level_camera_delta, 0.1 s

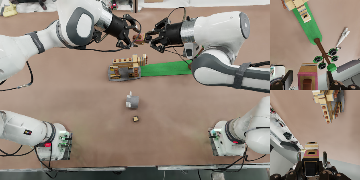R 53 563 446, -69 61 39, -22 33 -92, 30. L 5 604 475, 69 72 11, 22 -34 91, 60. Camera 1032, -1 94 35, 100 1 0

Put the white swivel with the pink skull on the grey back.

R500500500500500500470 L500502499500500500499
